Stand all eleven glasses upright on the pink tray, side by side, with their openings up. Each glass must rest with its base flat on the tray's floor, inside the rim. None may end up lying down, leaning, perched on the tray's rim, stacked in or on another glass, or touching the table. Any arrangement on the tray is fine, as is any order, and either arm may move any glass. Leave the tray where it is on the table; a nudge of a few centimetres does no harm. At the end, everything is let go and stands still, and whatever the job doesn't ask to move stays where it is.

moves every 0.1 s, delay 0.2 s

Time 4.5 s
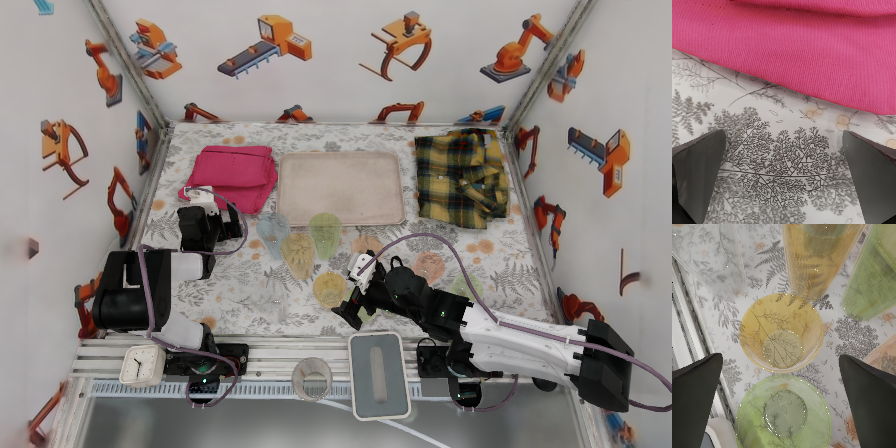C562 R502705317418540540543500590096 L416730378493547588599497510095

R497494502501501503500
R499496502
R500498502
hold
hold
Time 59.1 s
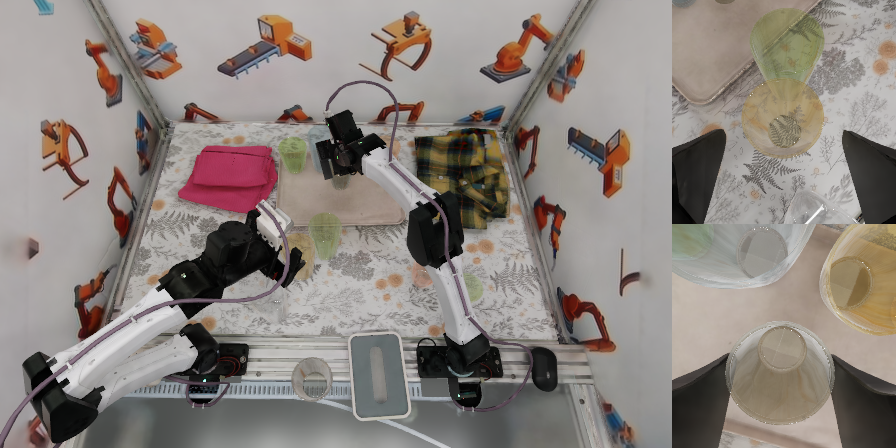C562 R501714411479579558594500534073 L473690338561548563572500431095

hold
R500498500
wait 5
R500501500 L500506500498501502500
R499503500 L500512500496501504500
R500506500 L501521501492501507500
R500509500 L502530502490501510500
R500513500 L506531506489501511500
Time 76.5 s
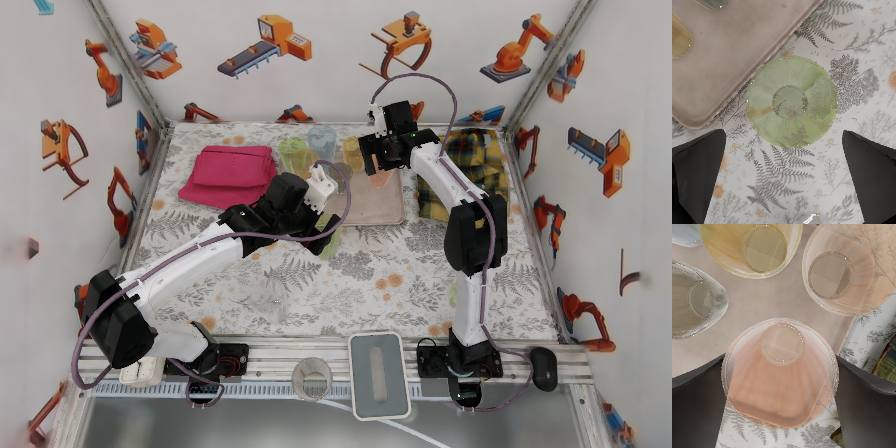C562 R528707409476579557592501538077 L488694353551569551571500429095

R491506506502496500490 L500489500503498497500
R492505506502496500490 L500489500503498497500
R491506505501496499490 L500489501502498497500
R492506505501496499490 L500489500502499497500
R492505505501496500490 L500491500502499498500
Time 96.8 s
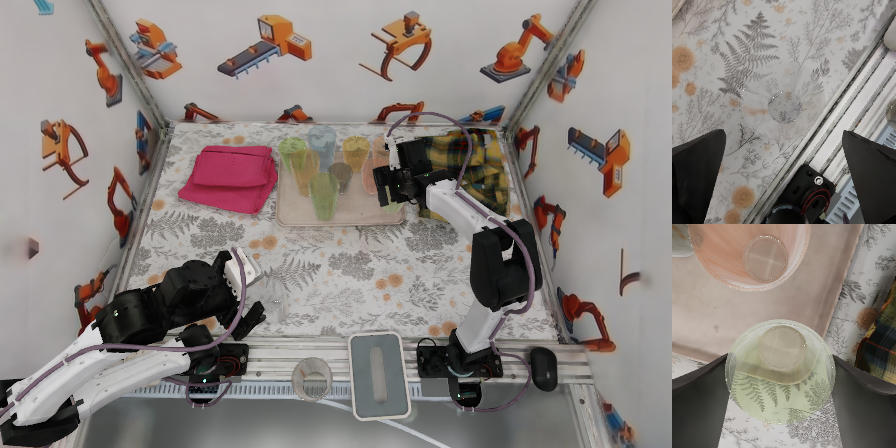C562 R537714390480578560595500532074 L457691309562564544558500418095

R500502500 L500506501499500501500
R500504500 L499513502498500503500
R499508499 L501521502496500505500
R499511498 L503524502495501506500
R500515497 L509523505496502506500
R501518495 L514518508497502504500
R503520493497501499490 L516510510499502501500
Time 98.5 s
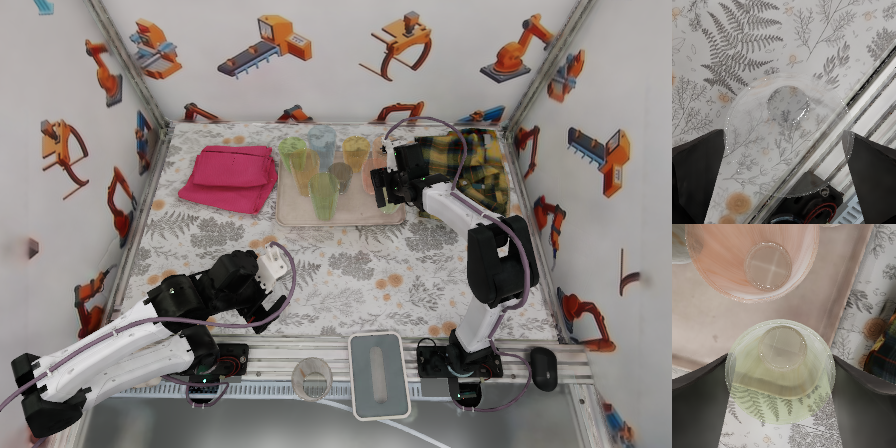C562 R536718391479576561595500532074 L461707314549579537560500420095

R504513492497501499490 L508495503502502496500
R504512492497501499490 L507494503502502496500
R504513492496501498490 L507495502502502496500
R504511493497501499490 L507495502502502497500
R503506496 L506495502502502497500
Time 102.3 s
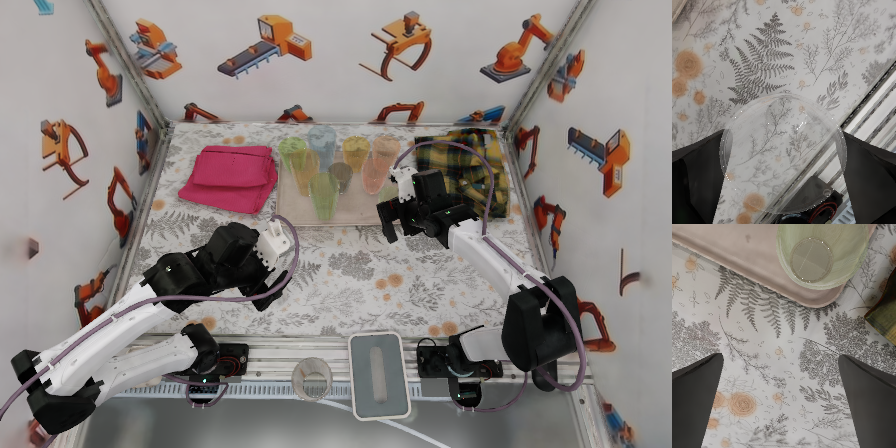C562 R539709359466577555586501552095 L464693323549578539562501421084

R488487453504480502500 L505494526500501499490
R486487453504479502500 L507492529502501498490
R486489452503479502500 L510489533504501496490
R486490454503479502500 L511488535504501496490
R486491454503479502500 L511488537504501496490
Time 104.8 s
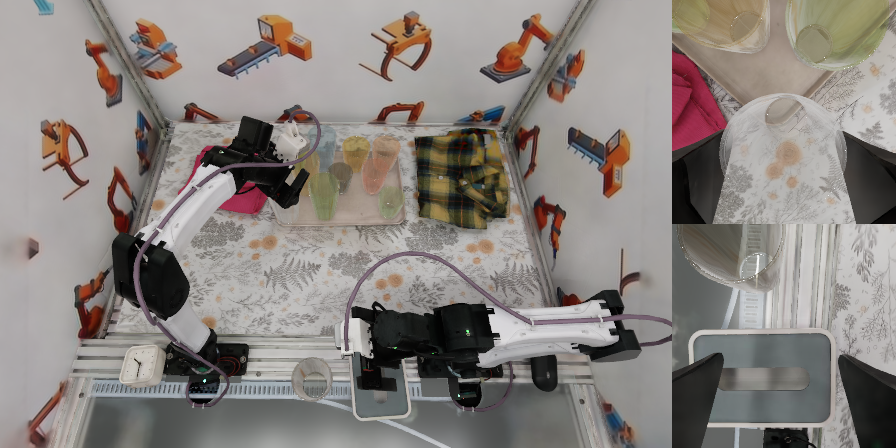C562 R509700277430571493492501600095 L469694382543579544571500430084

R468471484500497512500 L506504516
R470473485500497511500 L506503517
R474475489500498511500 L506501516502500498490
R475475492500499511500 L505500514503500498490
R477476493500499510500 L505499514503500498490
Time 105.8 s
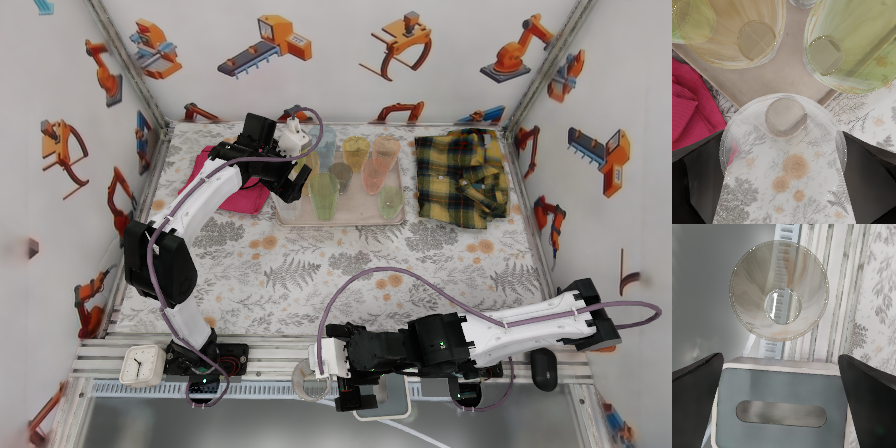C562 R498697270429569489485501599095 L470698386543579544572500430084

R484478494499499509500 L504501510
R486478495499499509500 L504499509
R486478495499499509500 L504498508
R487479496499499509500 L504498508
R487479496499499509500 L504498507
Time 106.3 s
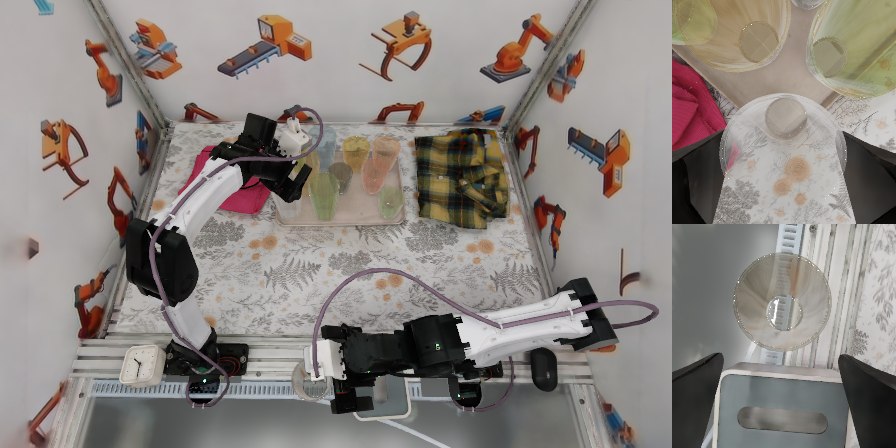C562 R497697269428569489485501599095 L470699387543579544572500430084

R489482497500499508500 L503498505
R493488498500500505500 L502498503
R496494500
R499497501
R500499502
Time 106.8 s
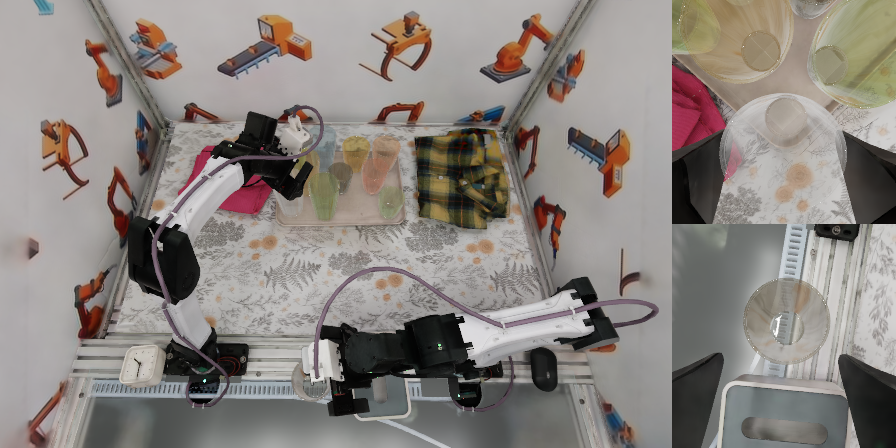C562 R494692268423563487484501599095 L471698389544578545571500430084

hold
hold
hold
hold
hold
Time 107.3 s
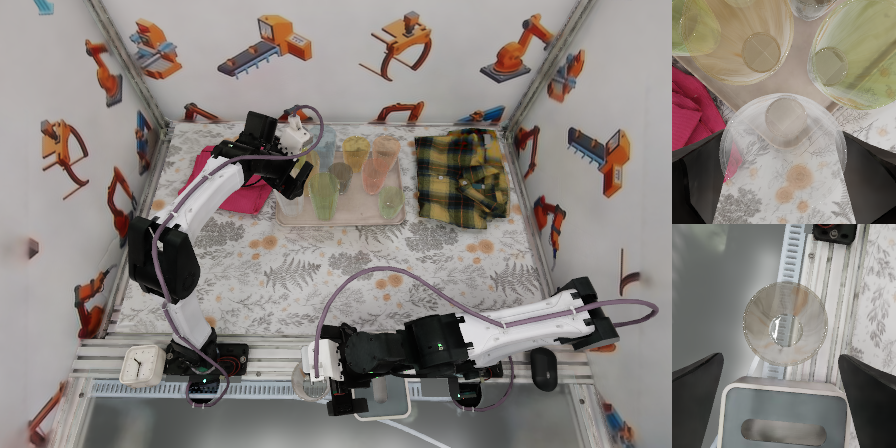C562 R494691268423563488484500599095 L471698389544578545571500430084

R500507503501500497500 L499503499
R499514506501500495500 L499505499
R498523506501500491500 L499508499
R498529504502499488500 L499512499
R494530501502499488500 L498517498
R492527500502499489500 L498521496
R493521500501499491500 L497522494497500501490
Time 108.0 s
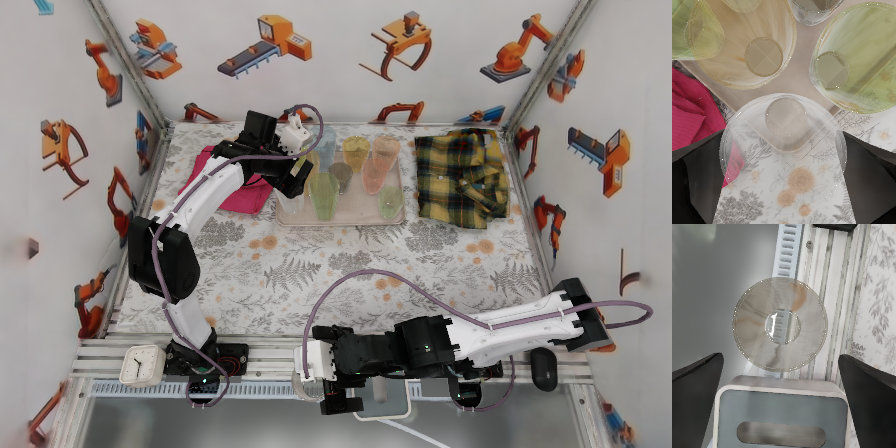C562 R492699269430571490485500599095 L471698390545576547571501430084

R492515499501499493500 L498520494497500501490
R492511499501499495500 L498518494
R492510499500499496500 L498517494
R494510500500499496500 L498517494497501501490
R494510500500499496500 L498517494497500501490
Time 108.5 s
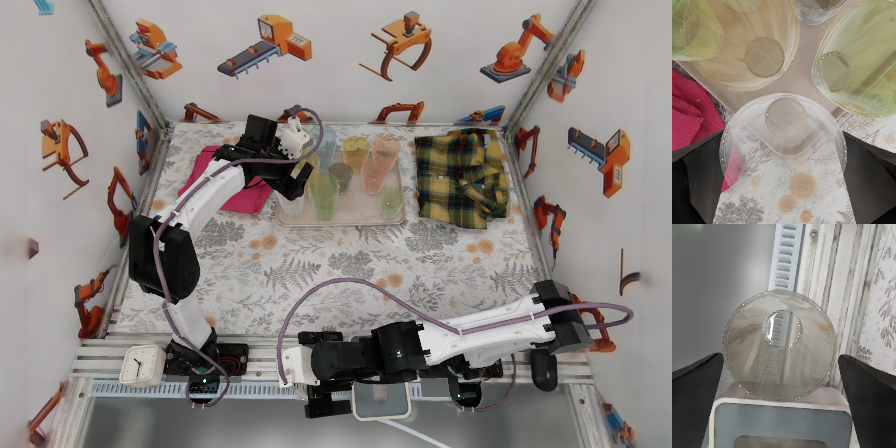C562 R488704268435575491485500599095 L471701390545576547571501430084

R495507500500499497500 L498516493497500501490
R495507500500499497500 L498517493497500501490
R494507500500499497500 L498518493496500501490
R495508500500499497500 L498517493497500501490
R498507501 L498516493497500501490
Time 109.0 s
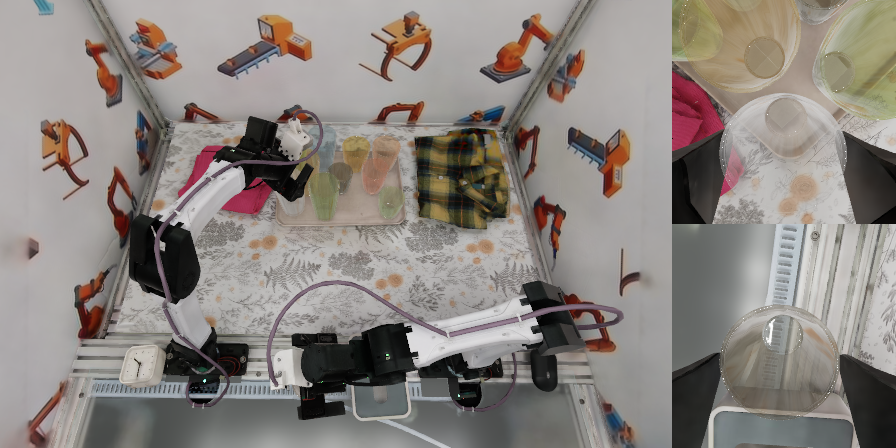C562 R485705268436577491485500599095 L471702391545576547571501430084

R501506501 L497515492496500501490
R501505501 L498513492497500501490
R501505501 L498513493497500501490
R501505501 L498513493497500501490
R501505501 L498510493497500501490
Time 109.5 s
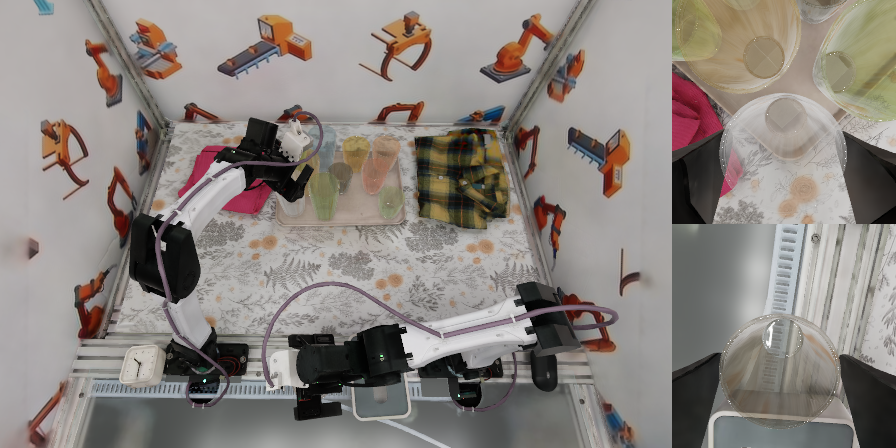C562 R485706268437577491485500599095 L471704390545577546571501430084

R501504501 L499505496
R501503501 L499502498
R501502500
hold
R501501499
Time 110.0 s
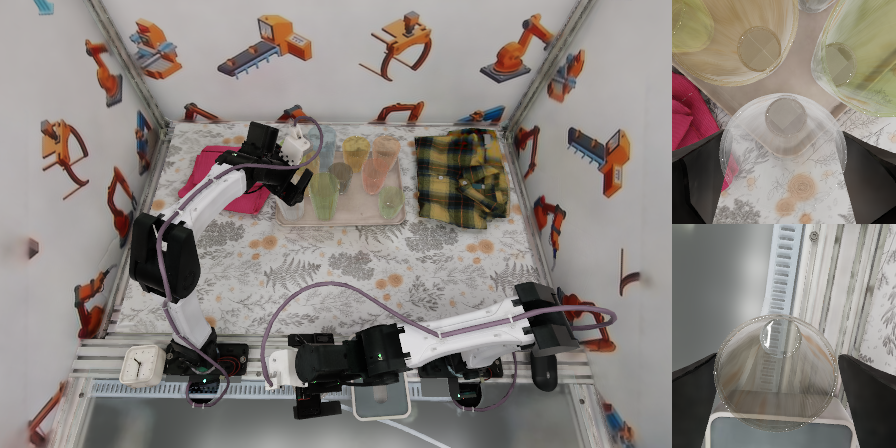C562 R485706268438578491485499599095 L471706389544578545571500430084

hold
hold
hold
R501501500500500500460 L500500499500500500514
R501501500500500500460 L500500499500500500512
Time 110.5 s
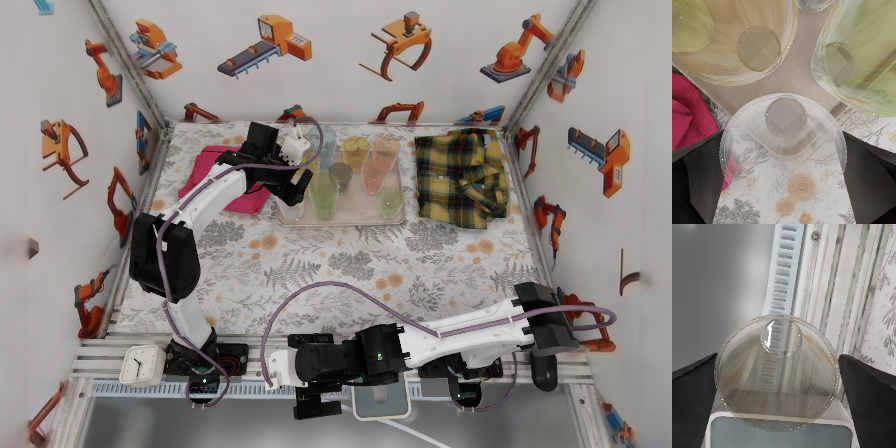C562 R485706268438578491485500599095 L471706389544578545571500430084

R501501500500500500460 L500500499500500500511
R501501500500500500460
R501501500500500500460
hold
hold
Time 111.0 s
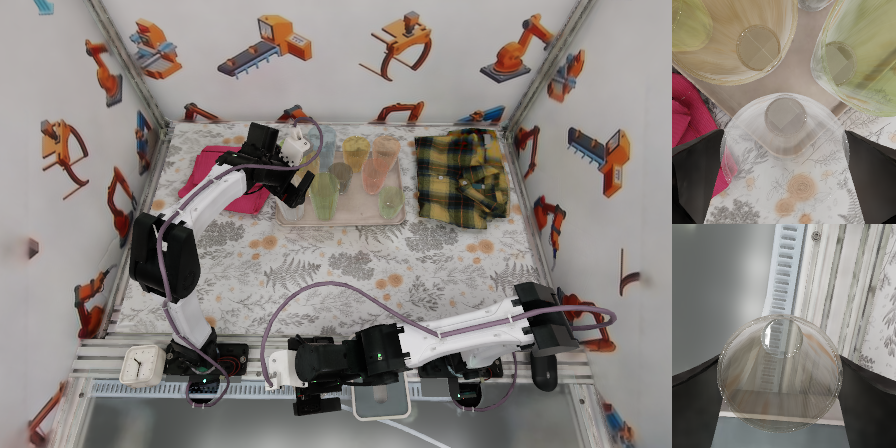C562 R485706268438578490485500599083 L470706389544578545571500430095

R501495500 L500496500
R501489500 L500493500
R500477502 L500488500
R498465504 L500482500
R493459515500502501490 L500475499
R491462526500504500490 L500468500
R497479537501505498490 L499466498
R502493541501505496490 L498467496
R506500539500504496490 L497471494
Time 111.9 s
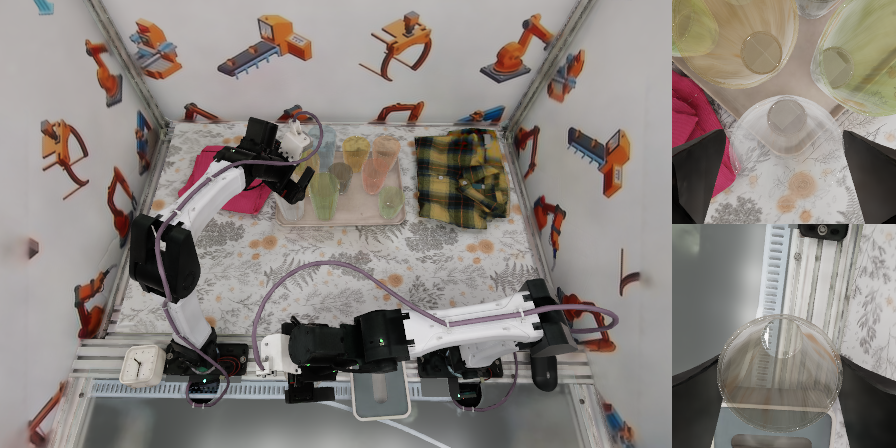C562 R481693276435576494490500599083 L471700390545577546571500430095

R507498538500504498490 L494473491498499501500
R507495538500505500490 L492475489498498501500
R508494539500505500490 L490475488498497501500
R506494526500503501490 L491476489499497500500
R508493526500503501490 L488474489500496500500
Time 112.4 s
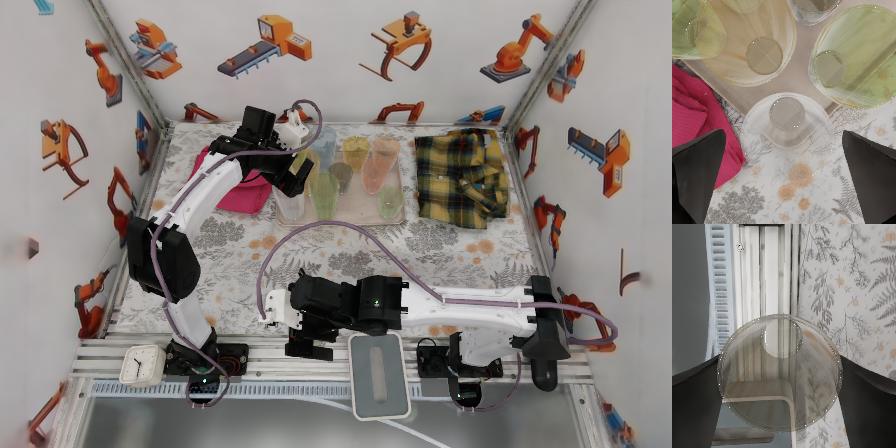C562 R483695294438578501501500600083 L470695389544578544571499430095

R510493528499504501490 L485473487501494500500
R513493534499506501490 L483474486501493500500
R511493528500505501490 L486478487501493500500
R512492526500505501490 L483486484499492501500
R513492527500505501490 L479495481498490502500
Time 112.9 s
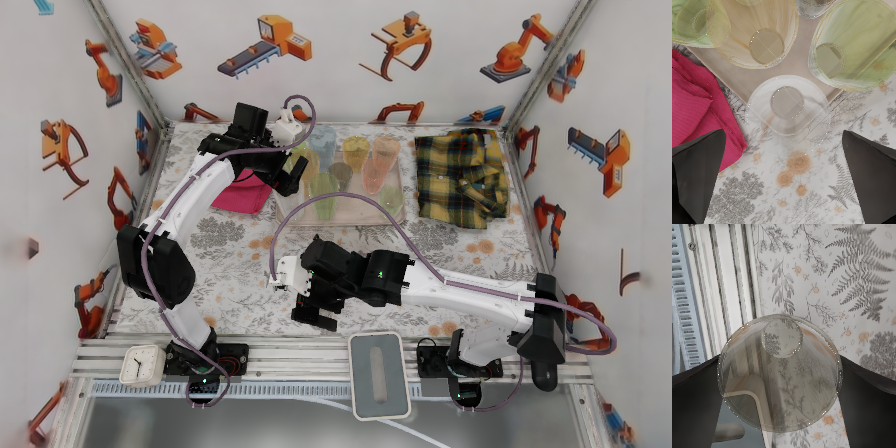C562 R487695309439579508512500599083 L467688387544576547573500432095

R515492533500507501490 L475499479497488503500
R512492527500506501490 L478498484498489502500
R511491526500505502490 L479494486499488502500
R511491528500506502490 L478495485499487502500
R512491535500507502490 L476496483499486502500
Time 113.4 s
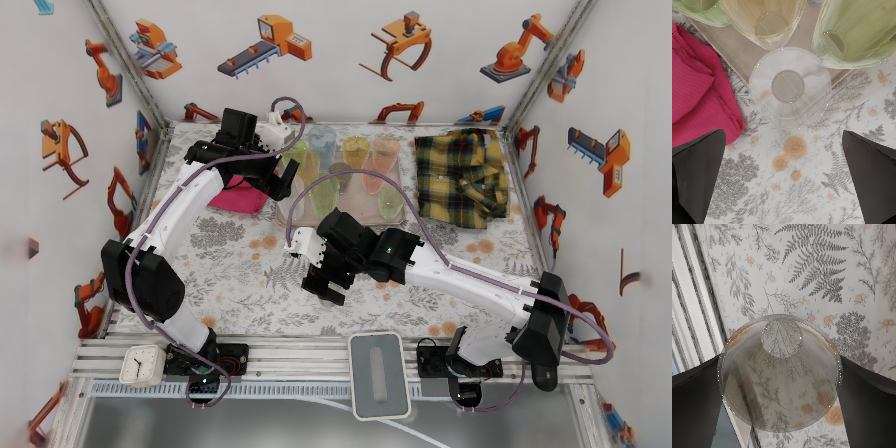C562 R493695322440579515524500597083 L461688381540577550579499439095

R509491528500506501490 L480495487500488502500
R508492528500505501490 L480494489501488502500
R509493529500506501490 L480496488501487502500
R512494534499507501490 L477497486500486502500
R510494528500506501490 L481494491501488501500
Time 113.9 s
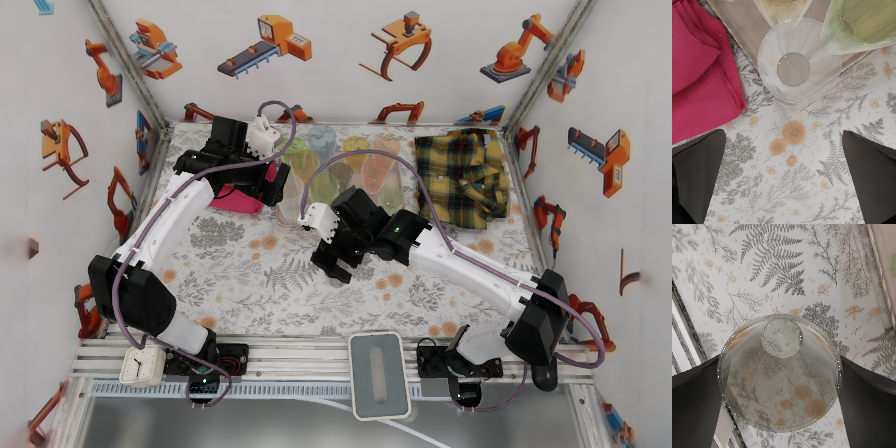C562 R498695334442579521534500594083 L456688376535578552584498446095

R509494528500506501490 L481493492502487501500
R509493530500506501490 L480495490501487501500
R510492537500507502490 L477496487501486502500
R509493530500506501490 L481494491502488502500
R508493528500505501490 L480495490502487502500
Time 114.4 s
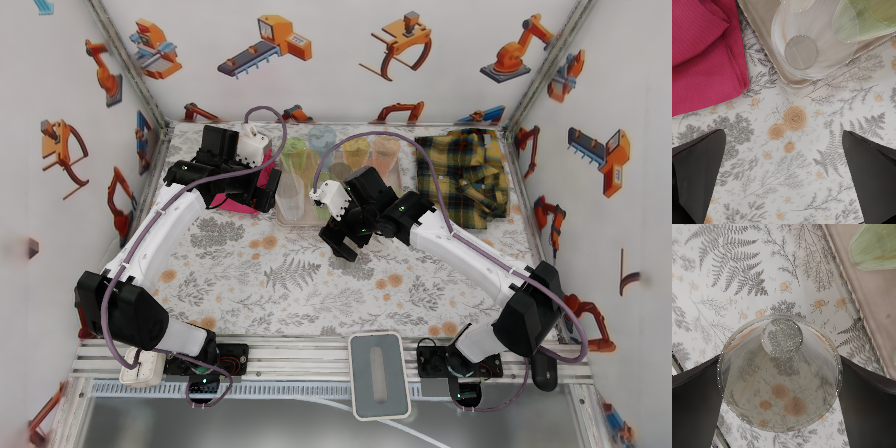C562 R503695349445579528546500589083 L451688372529578555590498456095

R507493530500505501490 L479496488501487502500
R509493537500506502490 L475497486501485502500
R509494530500505501490 L479495490501488502500
R508495530500505501490 L479496489501488502500
R506494531500504501490 L478498487500488502500
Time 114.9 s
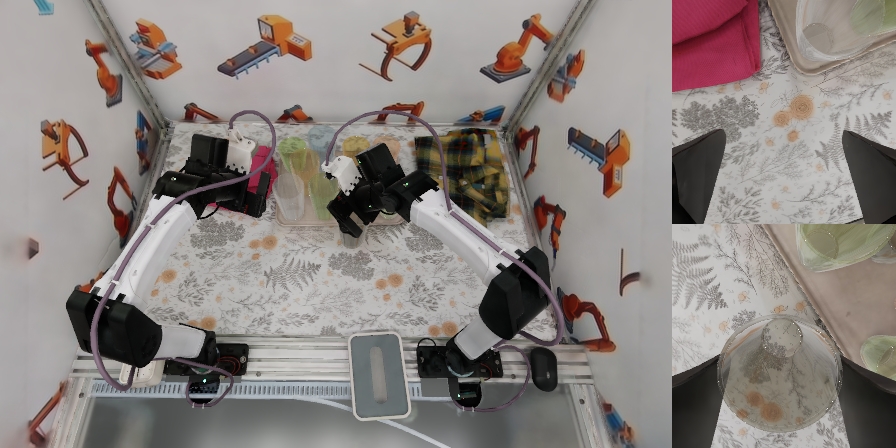C562 R509695363449579534555500583083 L445687368523577559594498466095

R506494538500505501490 L476500483499487502500
R506495529500504501490 L480498486500489502500
R505498526499504501490 L481498486499490502500
R501500521499502501490 L482500486498491502500
R499499523499502501490 L482501485498491502500
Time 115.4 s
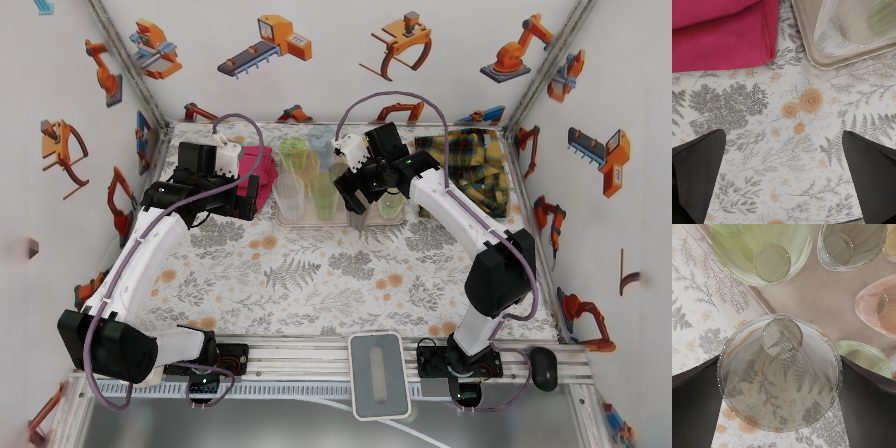C562 R512695376451578539561499579083 L440686365518576562596498474095

R500500521499502501490 L483501485498491503500
R500499515 L486501486498493503500
R499500510500501501490 L486501488497493503500
R498501507 L487502489497493502500
R497502507 L487502489497494502500
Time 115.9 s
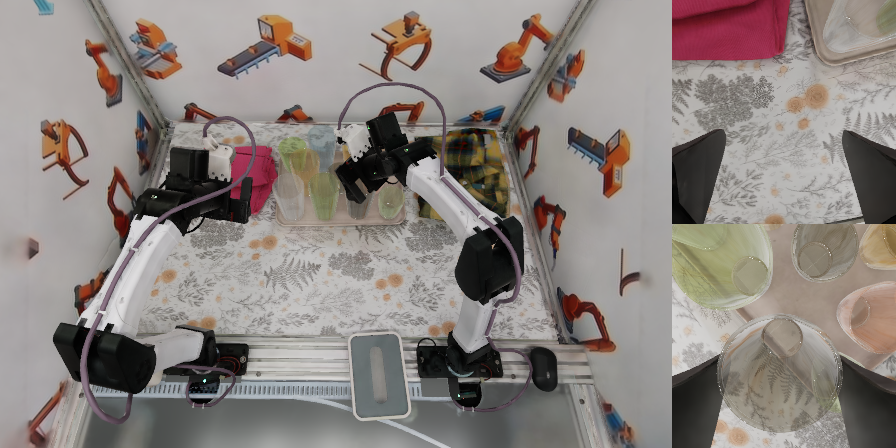C562 R512696384453578540564500577083 L437686363515576563598498478095

R497503509 L488502488497494502500
R497502511501501501490 L488501488498494503500
R496501512 L489501488498495503500
R496498512502501502490 L489502489498495502500
R496494511503501502490 L490502490497495502500
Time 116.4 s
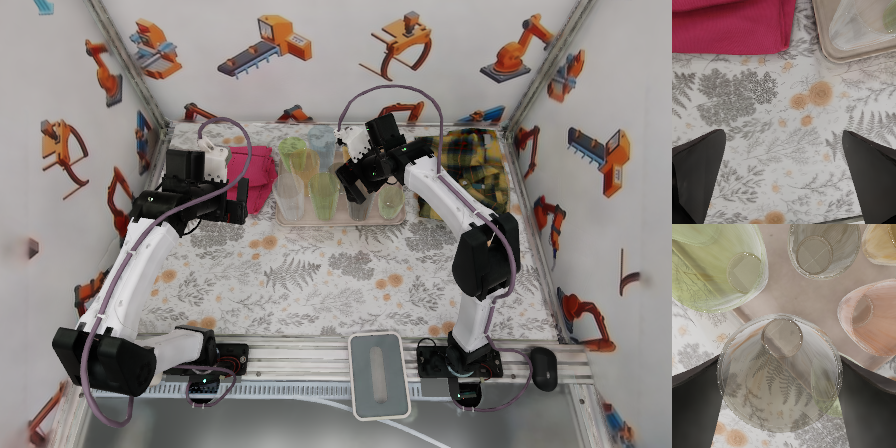C562 R513700385454580538565501576083 L435686362514576563598498480095

R496492510503501502490 L491502491497495502500
R496491509503500502490 L493501491497496502500
R496492509503500502490 L493501492498496502500
R496493508503500502490 L494501492498496502500
R497495506 L494500493498496502500
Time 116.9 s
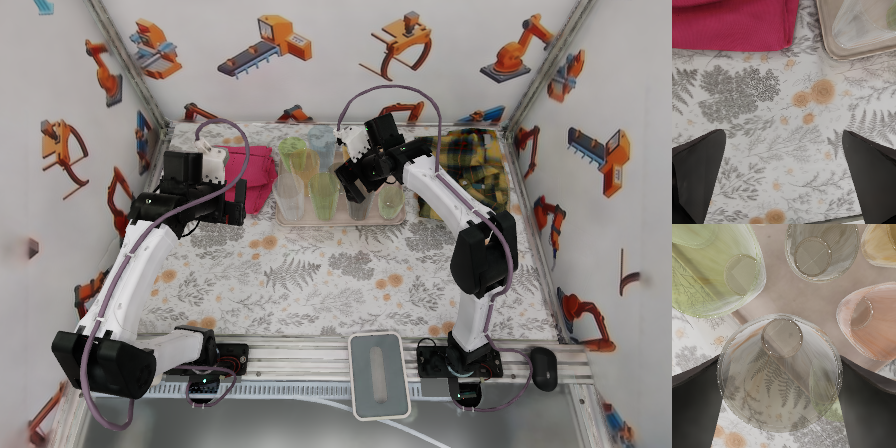C562 R512700386454580539565501576083 L434686361513577563598498482095

R498497504 L495501495498497502500
R499498502 L497501497
hold
hold
L501498502
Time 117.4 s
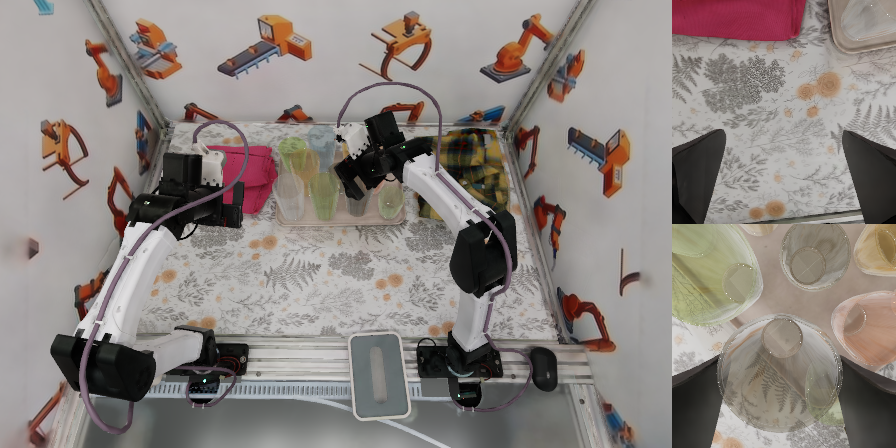C562 R512699388453578541565500576083 L432687359509578562599500485095

L502498502
L502498502
L501498502
L501498502
L501498502
L501498502
L500498502
R500504501 L500498502
R500509502 L501498502
R500513502 L501498502
R500517501 L501498502
R501521498
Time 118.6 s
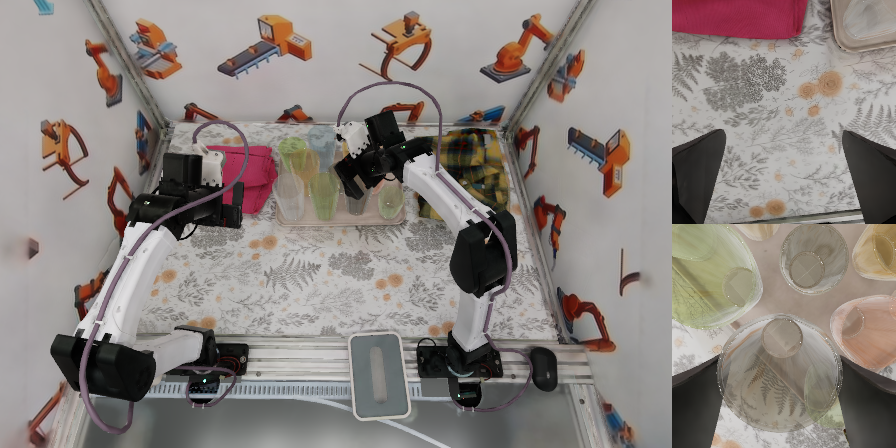C562 R511699389452577542565499576083 L432687359509578562599500486095

R502522497497500499490
R502518497497500499490
R502517498
R501518498
R502519497
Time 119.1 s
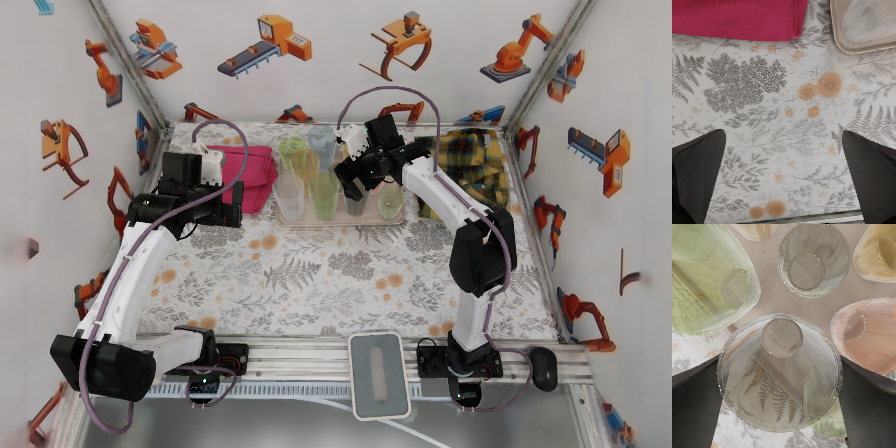C562 R511702389452577542565499576083 L432686359509578562599500486095

R502517496497500498490
R502514496
R502512496
R502511496
R502511496
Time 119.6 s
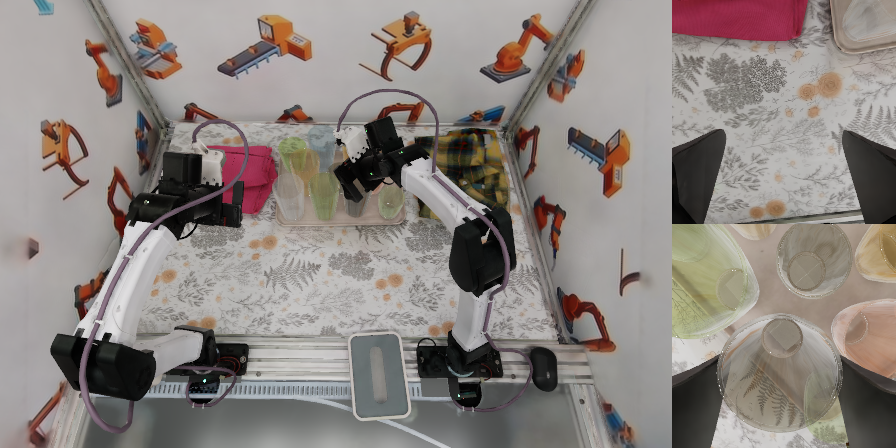C562 R511703389452577542565500576083 L432686359509578562599500486095

R502510496
R501507497
R501504498
hold
hold
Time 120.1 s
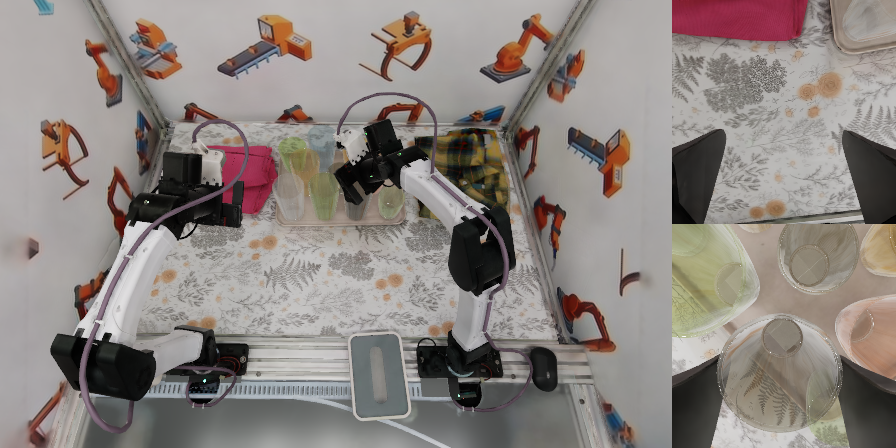C562 R512706388452578540565501576083 L432686359509578562599500486095

hold
R500500500500500500514
R500500500500500500514
R500500500500500500512
hold
R501501499
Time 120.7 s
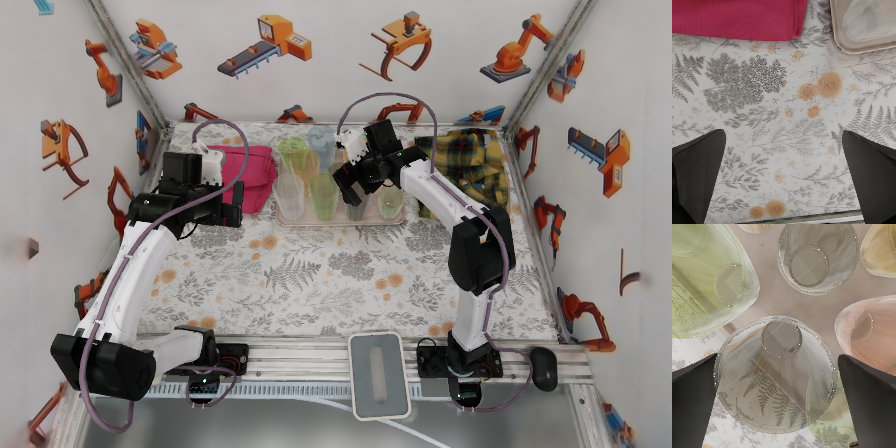C562 R511706389452578540565500576095 L432686359509578562599500486095

R501501499
R501496498
R501491498
R501479499
R501469499
R504456498500502500500
R508453494499503500500
R520463486497508499500
R531469480497512498500
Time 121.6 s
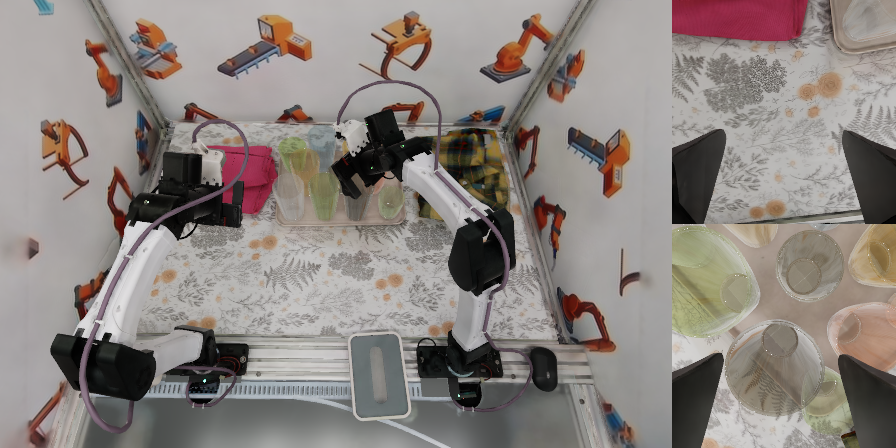C562 R511696390451576542565499576095 L432686359509578562599500486095

R541477476497519498500
R545477474499523499500
R546480475500527500500
R542483479501527501500
R532485487502522501500
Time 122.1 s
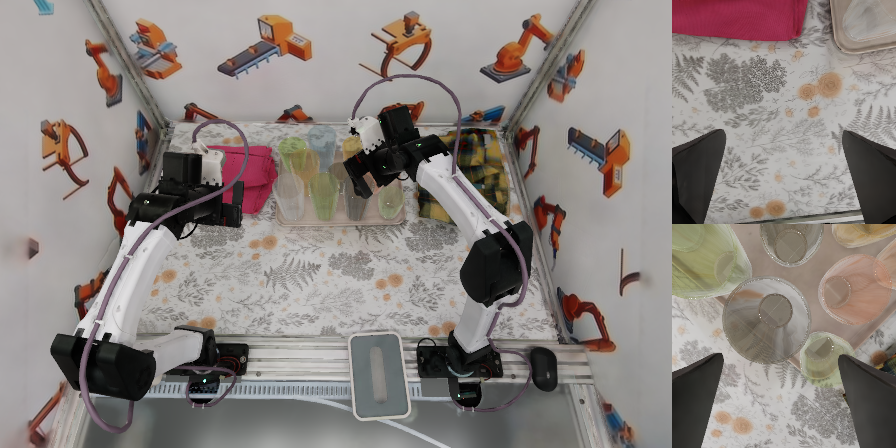C562 R522691383461579546577500564095 L432686359509578562599500486095

R527485492504519502500
R524484494504517502500
R524484493504516502500
R521481495505514502500
R519482495505512501500
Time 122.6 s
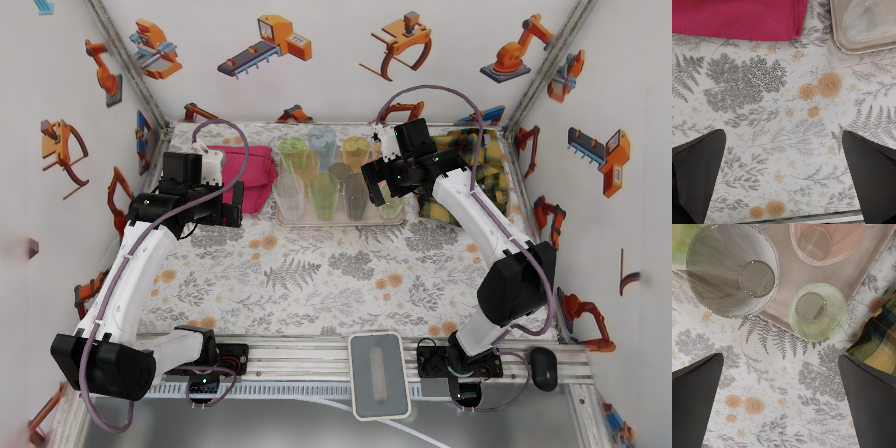C562 R532692378471581551588501548095 L432686359509578562599500486095

R516483496505510501500
R515484496505509501500
R515485496505509502500
R515484496505509502500
R513484497505508502500
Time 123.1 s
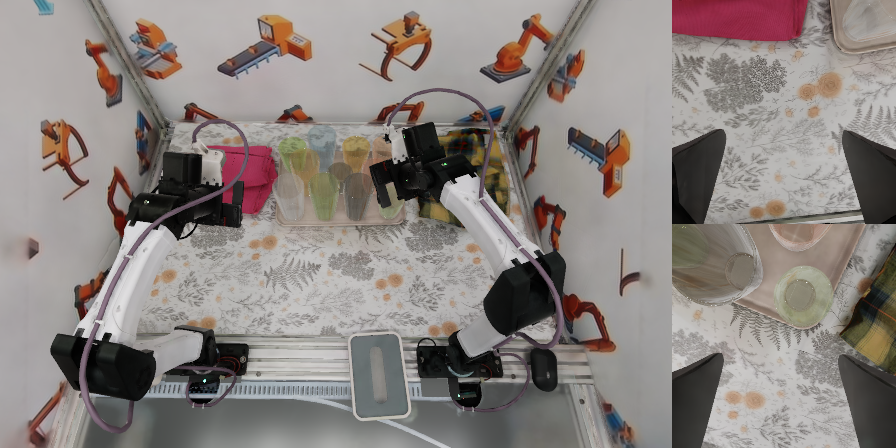C562 R536691375476581554591500541095 L432686359509578562599500486095

R510483499505507501500
R508484500505505501500
R507485500504505501500
R506485500504504502500
R506485499504504502500
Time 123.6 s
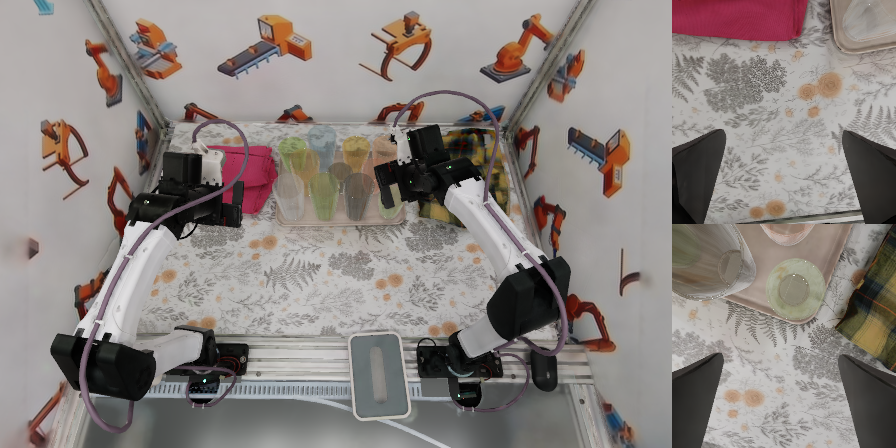C562 R538691375478580555593500537095 L432686359509578562599500486095

R506485499504504501500
R505486499504504501500
R503491500503503501500
R501496500
hold
hold
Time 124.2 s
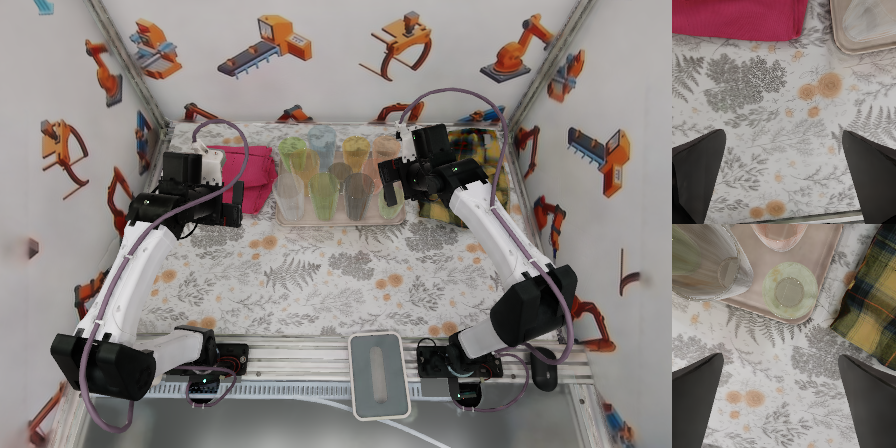C562 R539687375479578559594500534095 L432686359509578562599500486095

hold
hold
hold
hold
hold
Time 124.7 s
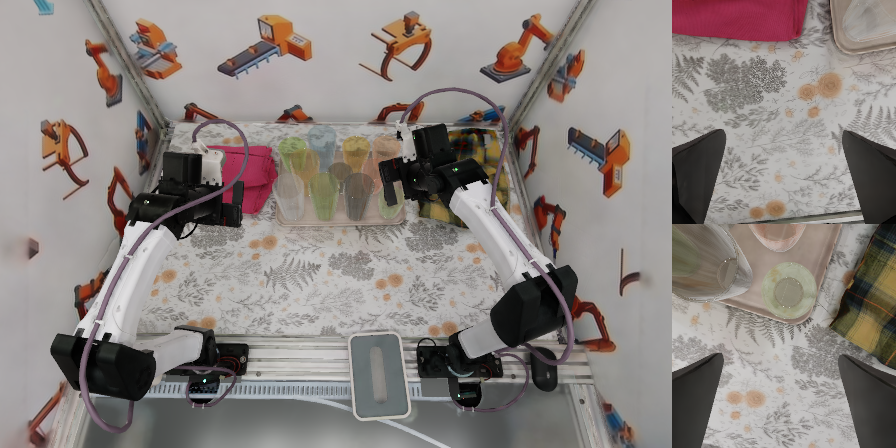C562 R540687375479578559594500534095 L432686359509578562599500486095

hold
hold
hold
hold
hold
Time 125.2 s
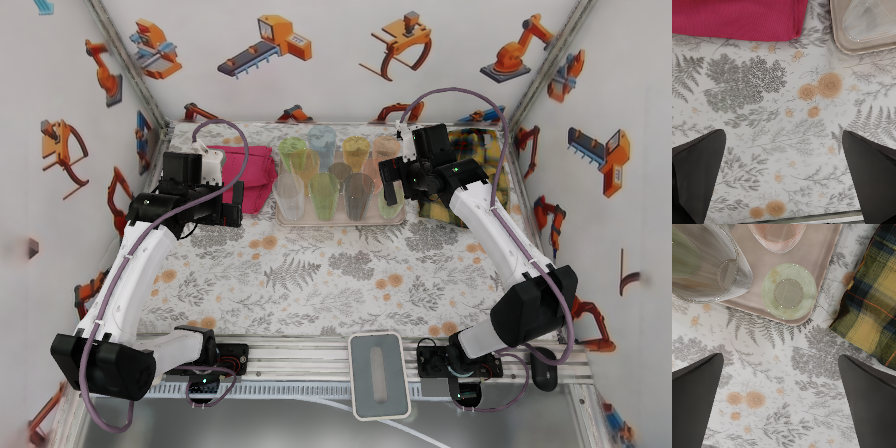C562 R540687375479578559594500534095 L432686359509578562599500486095

hold
hold
hold
hold
hold
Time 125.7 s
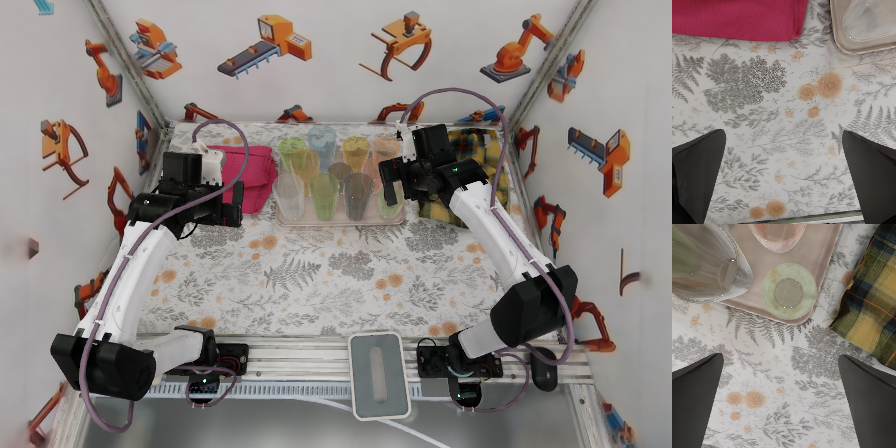C562 R540687375479578559594500534095 L432686359509578562599500486095

done
